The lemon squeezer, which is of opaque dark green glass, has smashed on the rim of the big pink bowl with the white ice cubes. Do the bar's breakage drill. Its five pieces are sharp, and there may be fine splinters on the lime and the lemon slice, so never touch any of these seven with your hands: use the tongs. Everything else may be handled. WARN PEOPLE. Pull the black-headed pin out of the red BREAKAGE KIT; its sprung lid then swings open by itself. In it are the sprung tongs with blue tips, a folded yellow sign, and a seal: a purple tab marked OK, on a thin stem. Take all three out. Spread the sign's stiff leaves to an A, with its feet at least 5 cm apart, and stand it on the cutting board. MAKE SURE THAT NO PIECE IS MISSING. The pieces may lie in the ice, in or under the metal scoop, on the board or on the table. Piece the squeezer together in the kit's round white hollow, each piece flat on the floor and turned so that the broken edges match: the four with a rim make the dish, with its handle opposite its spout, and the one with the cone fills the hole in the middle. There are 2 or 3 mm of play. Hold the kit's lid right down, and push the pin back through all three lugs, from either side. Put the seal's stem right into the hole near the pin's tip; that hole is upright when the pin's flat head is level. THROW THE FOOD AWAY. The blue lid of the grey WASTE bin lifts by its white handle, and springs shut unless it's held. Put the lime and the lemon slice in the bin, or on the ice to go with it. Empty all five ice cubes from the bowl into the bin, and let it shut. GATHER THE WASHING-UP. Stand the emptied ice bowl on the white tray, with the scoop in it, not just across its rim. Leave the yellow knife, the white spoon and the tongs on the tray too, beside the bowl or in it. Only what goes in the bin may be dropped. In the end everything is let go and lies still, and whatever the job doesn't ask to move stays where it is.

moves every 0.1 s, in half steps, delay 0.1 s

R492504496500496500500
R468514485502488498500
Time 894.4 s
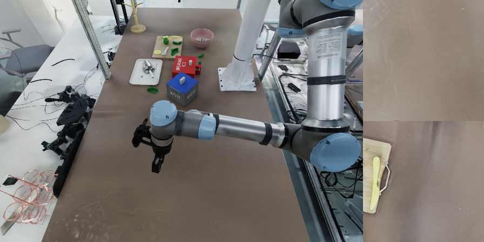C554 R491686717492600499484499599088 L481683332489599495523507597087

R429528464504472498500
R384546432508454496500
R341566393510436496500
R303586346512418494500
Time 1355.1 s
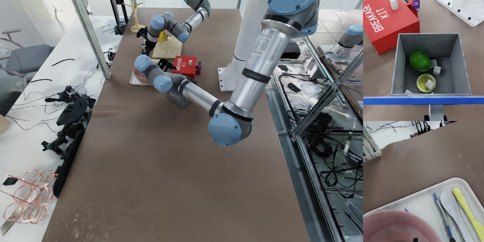C554 R433713553460590516545504589042 L482703462532587539578499438015

R500498506
hold
hold
R496504510500506498500
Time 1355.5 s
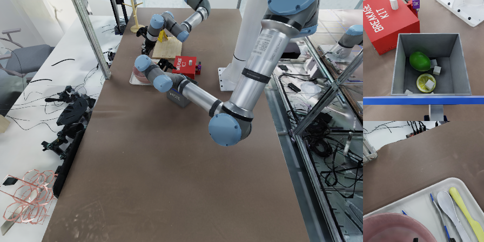C554 R433713554461591516547505588042 L482703462532587539578499438015

R489518536496522496500
R476538577492546490500
R466560623488572486500
R457576665485598482500
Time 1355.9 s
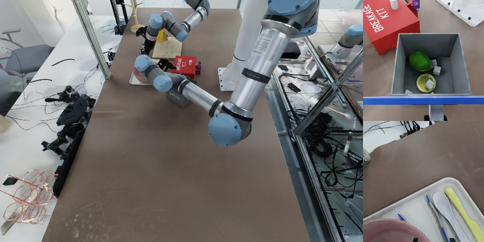C554 R431715558464591518554505584042 L482703462532587539578499438015

R456582695485616480500
R458578709485626480500
R466568705487626482500
R476556683490614486500
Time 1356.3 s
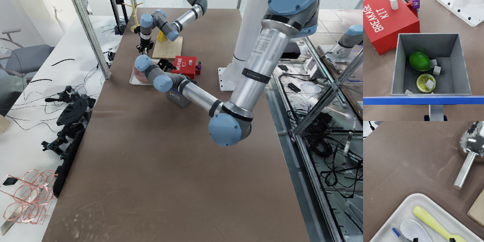C554 R426724579481595524585504552042 L482703462532587539578499438015

R484540643494590490500
R491526594496560492500
R496514556498536496500
R497508530500518498500
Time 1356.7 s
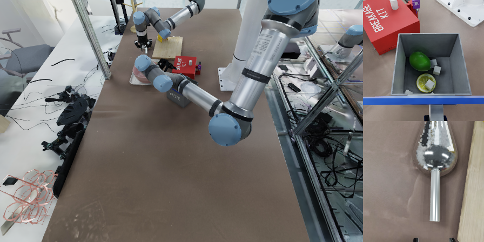C554 R424729597495597526599501515042 L482703462532587539578499438015

R498504516500510498500
R500502508
R500502504
hold
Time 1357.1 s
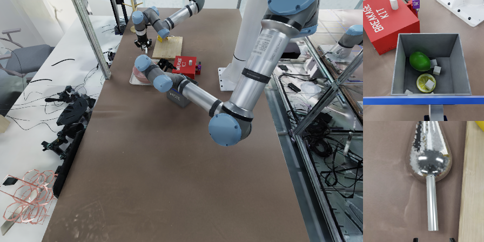C554 R424730600498597526600500509042 L482703462532587539578499438015

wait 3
R498498498
R498504506 L502496504494500504490
R499512518500498500500 L504494506490500508490
R499518524 L504492506486500510490
R499524532500496500500 L506490506486500512490
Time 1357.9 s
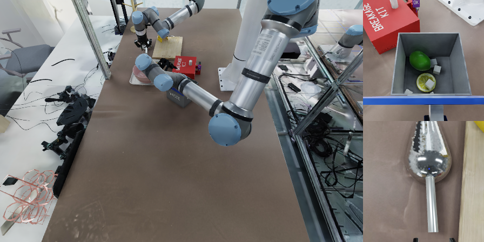C554 R423731601498597526600500509042 L482703462530588537578499438015

R499528538 L506490506486500510490
R499530540 L504490506488500510490
R499532542500496500500 L504492506488500510490
R499532544 L504492506488500510490
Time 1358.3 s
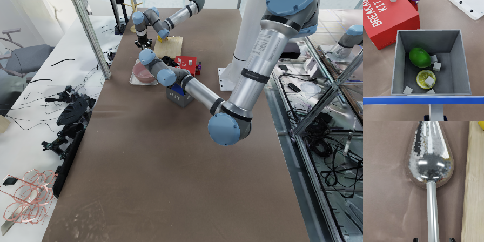C554 R423733604498597526600500510042 L483702463526591532578499438015

R499528536 L504492504490500508490
R499530532 L504492506488500510490
R499534530500496500500 L506490508486500510490
R499538528 L506490510484500512490
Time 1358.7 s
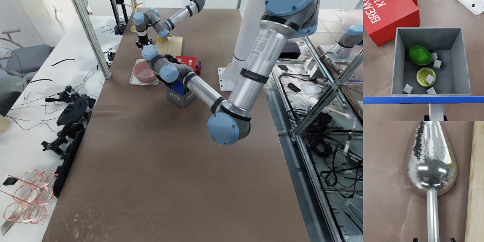C554 R423737608498597525599500511042 L483702463523593528578499438015

R499540522 L508490514478500517490
R500540516 L510488516475500521490
R502540510 L515488522471500525490
R504540504 L517488523467500527490
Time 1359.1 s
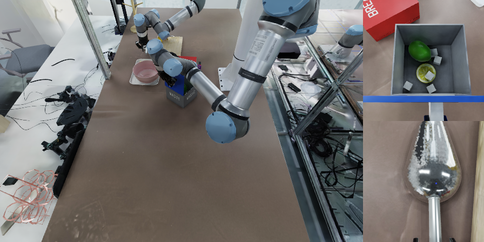C554 R422741611497597525599500512042 L484701465517597520578499438015

R504532500 L521490527463500531490
R504522498 L523490531459500533490
R504512496 L525492533457500535490
R504508496 L525494533457500535490
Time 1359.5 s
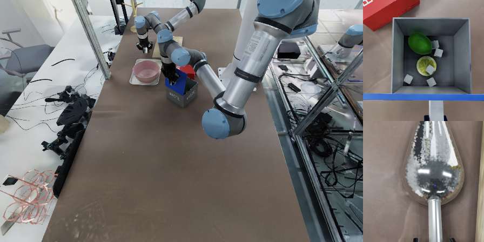C554 R423744612497597525599500512042 L486700468505600505578499438015

R504506496 L527496533455500535490
R504504496 L525498533455500535490
R504504496 L521498525467500527490
R504504496 L519500525467502527490
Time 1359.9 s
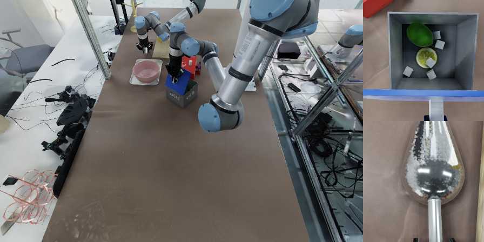C554 R423745612497597525599500512042 L489699472490599486579499438015

R504504496 L519502523469502525490
R504504496 L515500522473502523490
R502504496 L515502522473500523490
R502502498 L515502522475500523490
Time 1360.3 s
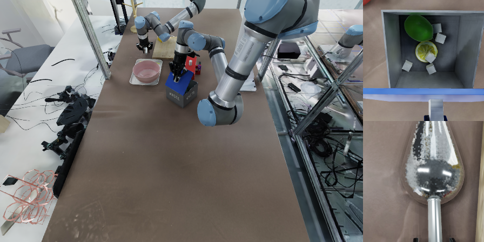C554 R423745612497597525599500512042 L492700475480594473578499438015

L515504522475500523490
L511504518478500517490
L510504516480500517490
L508504516480500517490
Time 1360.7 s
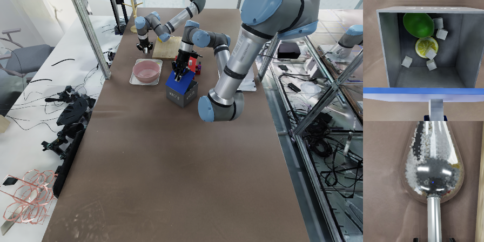C554 R423745612497597525599500512042 L493700477472589464579499438015

L508506514480500517490
L508506514480500517490
L506504512484500512490
L506504510484500512490
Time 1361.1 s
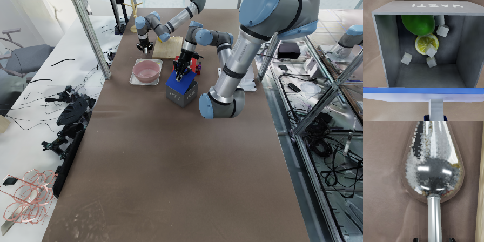C554 R423745612497597525599500512042 L495701479466584457579499438015

L504504510486500510490
L504504510486500510490
L504504508486500510490
L504504508488500510490
